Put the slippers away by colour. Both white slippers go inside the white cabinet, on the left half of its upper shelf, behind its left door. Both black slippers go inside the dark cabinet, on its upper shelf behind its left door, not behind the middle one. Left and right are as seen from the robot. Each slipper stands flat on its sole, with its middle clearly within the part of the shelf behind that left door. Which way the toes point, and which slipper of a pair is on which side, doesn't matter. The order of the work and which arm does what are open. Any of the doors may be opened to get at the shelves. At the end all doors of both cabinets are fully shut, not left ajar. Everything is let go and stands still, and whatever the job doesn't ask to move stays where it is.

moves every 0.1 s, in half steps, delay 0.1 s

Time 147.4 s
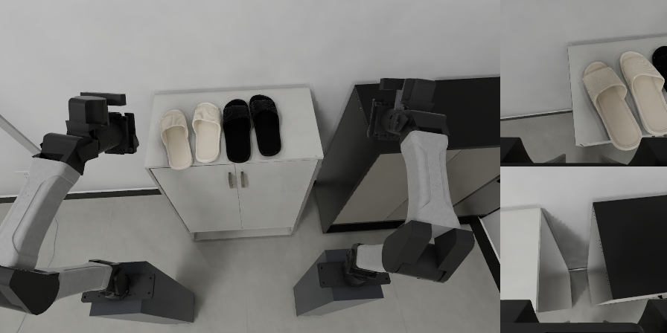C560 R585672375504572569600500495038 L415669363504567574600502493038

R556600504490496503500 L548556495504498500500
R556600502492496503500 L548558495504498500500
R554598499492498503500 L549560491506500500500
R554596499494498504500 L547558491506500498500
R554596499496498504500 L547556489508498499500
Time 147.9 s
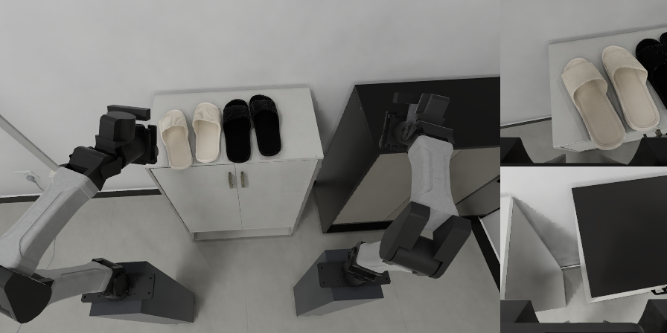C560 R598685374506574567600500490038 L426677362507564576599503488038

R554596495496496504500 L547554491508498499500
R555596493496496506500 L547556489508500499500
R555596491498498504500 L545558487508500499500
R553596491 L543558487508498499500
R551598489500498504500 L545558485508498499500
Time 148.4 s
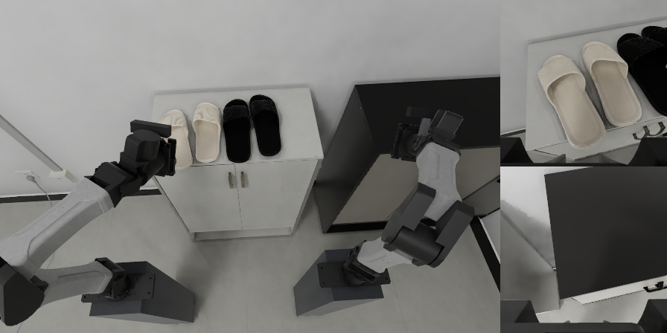C560 R611698373508573567599501486038 L437685359511560579598505483038

R551598489502498504500 L543560485508498497500
R549596487502498504500 L541564487508498499500
R549596485502498504500 L539572484506498498500
R549594485504498504500 L539576486506500498500
R547594483506498504500 L537582486506500500500
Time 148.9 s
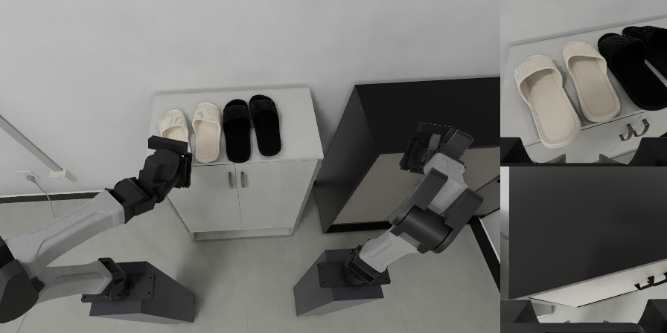C560 R624711371511572569598502482038 L447692356516553584598504479038

R545596481506500502500 L535588486506498500500
R543596479506500502500 L533588484506498500500
R541594479508500503500 L533584484506498498500
R542594477508500501500 L529582484506498498500
R542592475510500501500 L527580482508500497500
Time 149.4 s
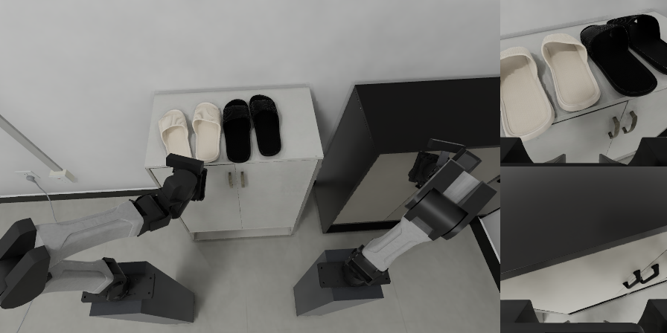C560 R636725368515568572597503477038 L456703353519548586597505475038

R540592474510500501500 L525580480508500497500
R538590472512500499500 L523580477508500497500
R536590470512500499500 L523578477506500494500
R534588470512500499500 L519574477506500494500
R534590470512500497500 L517572477506500494500
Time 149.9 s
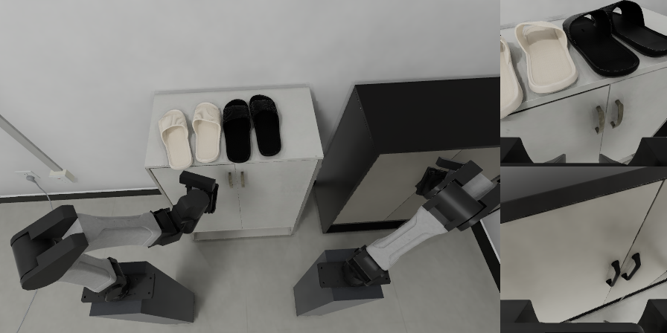C560 R647737364519562576596503473038 L463714349523542588596505472038

R536588472514502497500 L517572479506500494500
R536584476514502495500 L515572481506502492500
R541580493514502493500 L512570499502500494500
R544570509515500491500 L509564513
R543558521515500491500 L511552521
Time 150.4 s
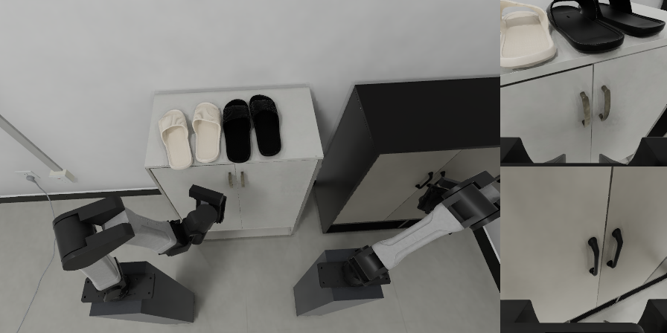C560 R657754358525556579595504468038 L469727347527538588595503469038

R529544518512500495500 L511538519498500496500
R515536519508500499500 L510526525
R505534520506500504500 L509524523
R497536522502500506500 L505528518494502502500
R491540517501500510500 L503532512494504506500
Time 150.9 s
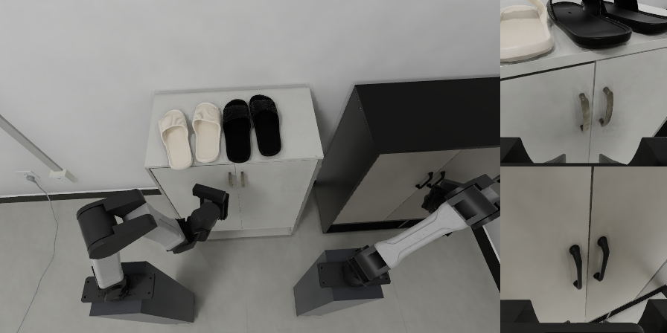C560 R666758363529549582595498468038 L471730351526535590596500472038

R481544515499500512500 L500534506492504505500
R477546515497500512500 L496540504492506507500
R477548513497500512500 L494542502491504509500
R479546511495500512500 L494540504491504509500
R482544505495502510500 L498536502492504507500
